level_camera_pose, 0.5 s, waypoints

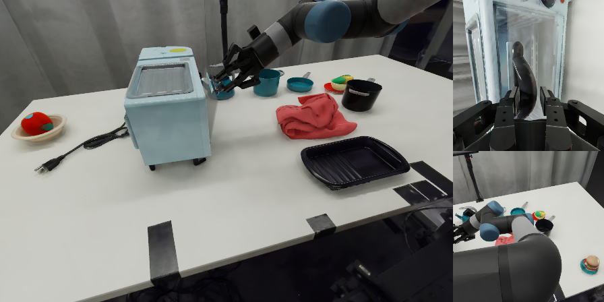R -13 241 607, -81 56 -17, 54 83 11, 29. Camera 416, -2 63 78, 100 4 0
R497560402419556483554583511029

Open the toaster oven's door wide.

R504560403410540482540591508069
